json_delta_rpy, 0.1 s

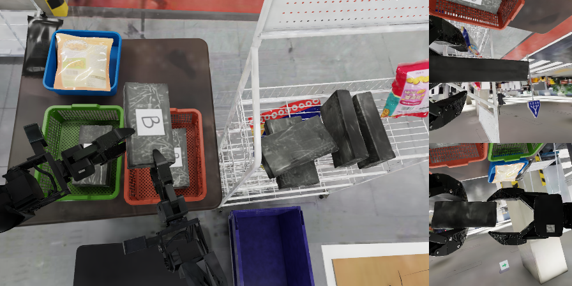R 374 -137 184, 95 30 5, 3 -25 97, 48. L 421 -89 200, 51 -83 -22, 2 -25 97, 78. Camera 171 -218 867, 32 -10 -94, -5 -99 9

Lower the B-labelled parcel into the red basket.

{"right": {"grip": 0.03}, "left": {"position": {"x": 1.0, "y": -1.9, "z": -1.1}, "grip": 0.76}}
